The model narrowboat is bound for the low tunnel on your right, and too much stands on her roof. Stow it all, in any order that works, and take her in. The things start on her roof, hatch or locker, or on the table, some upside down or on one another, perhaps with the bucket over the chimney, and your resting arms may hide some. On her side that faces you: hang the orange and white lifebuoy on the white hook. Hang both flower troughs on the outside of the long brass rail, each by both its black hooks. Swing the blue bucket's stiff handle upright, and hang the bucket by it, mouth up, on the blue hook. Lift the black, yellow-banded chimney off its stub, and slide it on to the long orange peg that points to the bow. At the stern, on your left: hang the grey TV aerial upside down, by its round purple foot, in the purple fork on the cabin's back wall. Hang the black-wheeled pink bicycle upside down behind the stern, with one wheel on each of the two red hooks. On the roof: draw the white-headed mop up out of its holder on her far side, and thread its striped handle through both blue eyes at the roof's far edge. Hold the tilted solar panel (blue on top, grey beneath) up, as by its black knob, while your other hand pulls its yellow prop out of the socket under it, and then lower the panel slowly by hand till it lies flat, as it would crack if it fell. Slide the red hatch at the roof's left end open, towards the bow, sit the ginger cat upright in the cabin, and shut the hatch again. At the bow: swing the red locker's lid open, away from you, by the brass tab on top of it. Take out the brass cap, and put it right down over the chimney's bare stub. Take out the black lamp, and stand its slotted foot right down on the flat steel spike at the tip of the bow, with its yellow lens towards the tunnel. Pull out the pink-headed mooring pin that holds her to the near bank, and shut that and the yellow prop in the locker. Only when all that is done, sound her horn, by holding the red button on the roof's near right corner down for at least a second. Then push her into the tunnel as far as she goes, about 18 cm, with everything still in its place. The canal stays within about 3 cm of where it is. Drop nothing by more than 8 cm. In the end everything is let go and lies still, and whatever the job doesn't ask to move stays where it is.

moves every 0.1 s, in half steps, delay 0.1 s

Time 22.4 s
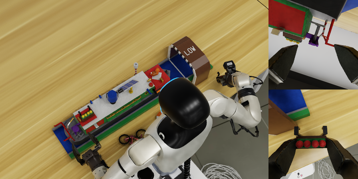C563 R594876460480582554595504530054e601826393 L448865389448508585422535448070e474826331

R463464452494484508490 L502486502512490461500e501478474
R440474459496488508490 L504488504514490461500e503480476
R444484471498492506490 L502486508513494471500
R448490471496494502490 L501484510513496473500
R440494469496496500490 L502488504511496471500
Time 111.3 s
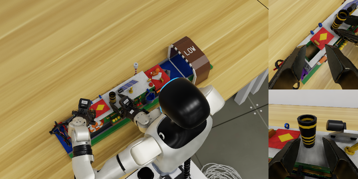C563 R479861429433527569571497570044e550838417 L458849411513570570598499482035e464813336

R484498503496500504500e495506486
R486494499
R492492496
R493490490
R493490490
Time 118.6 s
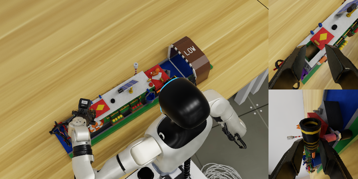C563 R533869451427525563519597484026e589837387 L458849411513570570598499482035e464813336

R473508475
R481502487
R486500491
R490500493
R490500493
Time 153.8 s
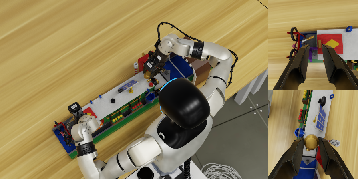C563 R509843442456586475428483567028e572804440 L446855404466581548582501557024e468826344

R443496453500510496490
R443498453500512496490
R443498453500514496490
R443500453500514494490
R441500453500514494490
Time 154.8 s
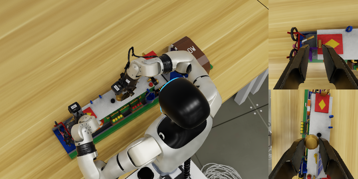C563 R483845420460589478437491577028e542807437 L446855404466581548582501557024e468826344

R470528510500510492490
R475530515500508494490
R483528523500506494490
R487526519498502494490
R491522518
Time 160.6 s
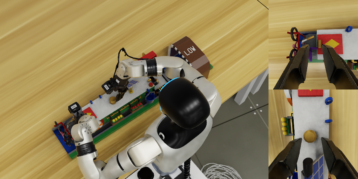C563 R480858429468593479443499582042e537809434 L446855404466581548582501557024e468826344

R559482527512492507508
R564496529514492507500
R543500518510494505500
R535496516510496503500
R539498522510500501500
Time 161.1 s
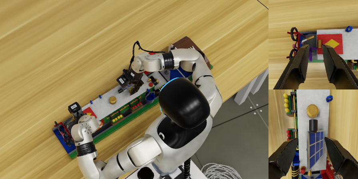C563 R493855436466593485440491579054e552807440 L446855404466581548582501557024e468826344

R550500531510504499500
R548498530510504499500
R545496528510504499500
R543494528508504500500
R541494528508504498500
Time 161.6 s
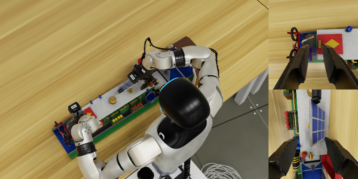C563 R505855443468594493443486581054e561805442 L446855404466581548582501557024e468826344

R541492528508504498500
R541496528506504498500
R544502530506504498500
R538508530502504498500
R536514530
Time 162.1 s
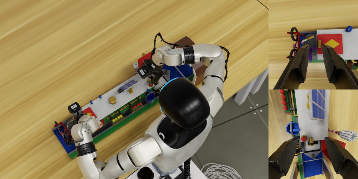C563 R514855449470595498445484582054e569803441 L446855404466581548582501557024e468826344

R532526532494502498500
R532534534490500497500
R526542533486498499500
R524542531486498499500
R517540525488498499500
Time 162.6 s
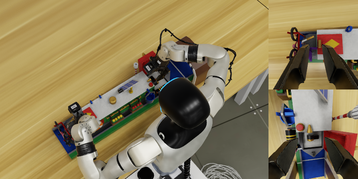C563 R519861454470595491445491583054e572805440 L446855404466581548582501557024e468826344

R513524517494498498500
R513520513494500498500
R513520513494500498500
R511522513494500498500
R513520513494500498500
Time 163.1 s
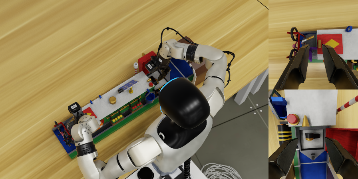C563 R521867457471594484443496582054e570808440 L446855404466581548582501557024e468826344

R513518509
R513518509496500498500
R513518509494500498500
R511516509
R510510507
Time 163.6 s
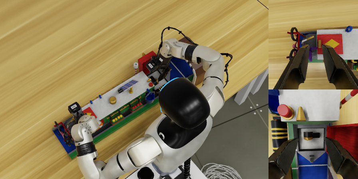C563 R521870459470593480443500582054e569810440 L446855404466581548582501557024e468826344

R508506504
R508504502
R508504502
R508504500
R508504502
R506502502
R504500502
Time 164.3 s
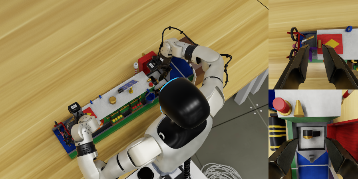C563 R522871459471593479443500582054e568811440 L446855404466581548582501557024e468826344

hold
hold
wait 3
R496514498
R494526494
R492530494
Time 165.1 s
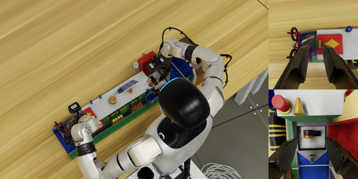C563 R522872459471593479443501582054e568811440 L446855404466581548582501557024e468826344

R494518498
R494514500
R494514498
R494518498
R494516496
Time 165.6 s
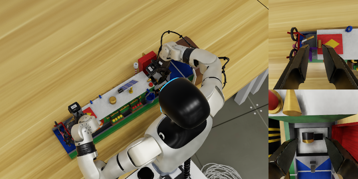C563 R521877458472594479443501582054e566814439 L446855404466581548582501557024e468826344

R494516496
R494516496
R494510498
R498504500
hold
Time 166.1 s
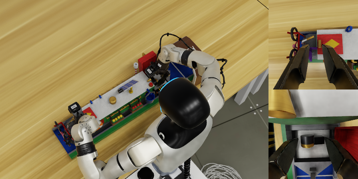C563 R521879458472594479443501582054e565815439 L446855404466581548582501557024e468826344

hold
hold
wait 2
R498502500500500500481 L514498501514506503505
R498502500500500500481 L528494503526514509505
R500500500500500500490 L532486504537518514500
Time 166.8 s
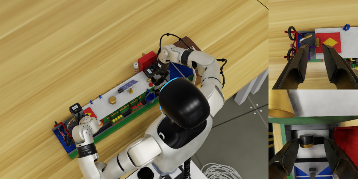C563 R520879458471594479443501582045e565815439 L449856403469578554585497553028e470827340

R500500498500500500491 L531476510539518518500
R500500498500500500491 L531474510541518518500
R500500500500500500491 L531474512541520518500
L531474510541520518500
L533476510541520518500
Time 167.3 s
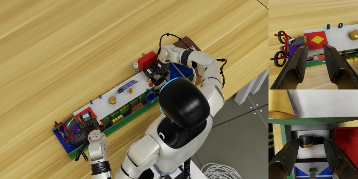C563 R520879457471594479443501582045e565815439 L456854404471557577591493540028e481830327

R502474500 L539478510541522518500
R504448500 L540480508541522518500
R508430492494504498490 L540482506539522518500
R509424484488508501490 L542486502537522516500
R521428473478514497490 L542488502535520514500
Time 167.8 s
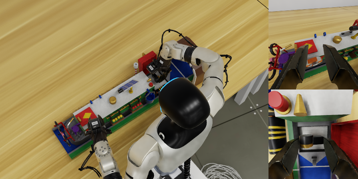C563 R524870457473594479445504584045e570810440 L464850405479528594597494524028e492831320

R530430464472518497490 L544492500535520512500
R520448469478516499490 L534496498524514509500
R522448469478516499490 L534498496522516509500
R528444464474518497490 L540498496524518509500
R525452473478516497490 L534500496520514507500
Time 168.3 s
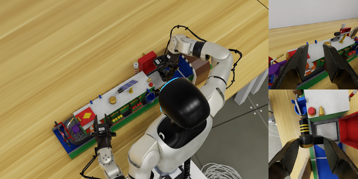C563 R532858451474590466458521588045e577803439 L470848405489505599599498511028e498834321

R520450467476516499490 L538498498524516509500
R520440465472518499490 L544496498530518508500
R512432461466520500490 L548496496535520510500
R496434456464520502490 L550496493535522510500
R470440458462518504490 L552496493535522510500
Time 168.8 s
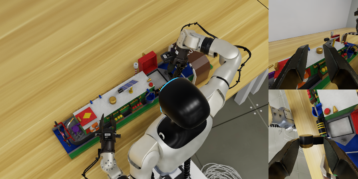C563 R536847443470582451470541586045e580798438 L477846406502481598600507499028e500839326

R454442458462516506490 L550496493535522510500
R434452463464514510490 L546496492532518508500
R430458468468514510490 L542498492528516507500
R435466475474510509490 L536500492524514503500
R435470473474512509490 L534500492524514505500
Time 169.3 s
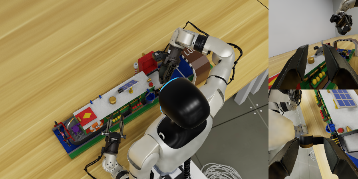C563 R525839435463567436475559577045e575799440 L485844405517461590598517489028e500843335

R430474470472512507490 L536500492526516505500
R438476469474510507490e464506508 L532500494522512503500
R440480465474512507490e468510506 L522504495510506499500
R440488457470514506490 L514506495
R448490457472512505490 L512504497
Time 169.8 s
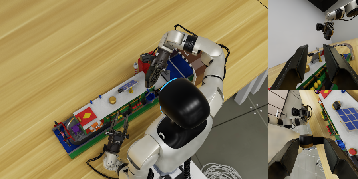C563 R510836427455552427479573565045e566803442 L490843405527448581596524484028e499845343

R448488457472512505490 L510504497
R450492455474512503490 L510504497
R451492450474512503490 L510504497
R470488471482508503490 L508502498
R475486475484506505490 L504502500
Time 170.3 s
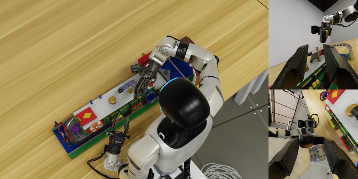C563 R501837418449540424484583554045e561810441 L491843404527449581596524483028e499845343

R475490477486506505490
R475490473484506505490
R477490479488506505490
R479488483490504505490
R481488485490504505490
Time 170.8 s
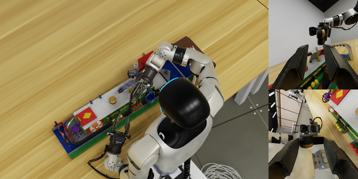C563 R496838413446534423487587548045e559815439 L491843404527449581596523483028e499845343

R483488487490502505490
R485488487490502505490
R485488485490504505490e491522490
R487488489492502504490e493522490
R492484494494500506490
